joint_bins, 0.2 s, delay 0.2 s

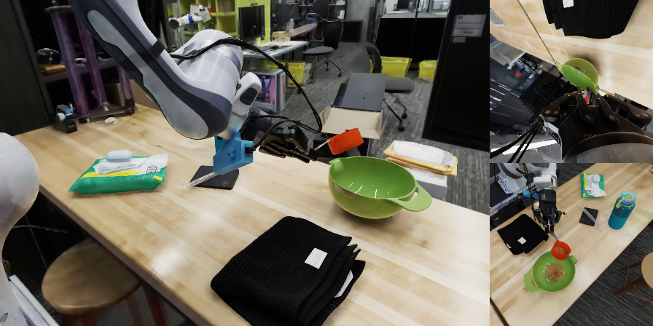R joints 61 9 -74 -138 -116 156 104, 568 -177 162, 60 -61 -53, 31 78 -55, 21. Camera -8 -452 473, 70 54 -46, 60 -80 -3

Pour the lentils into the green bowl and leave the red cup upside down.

101 138 144 138 83 123 142 0
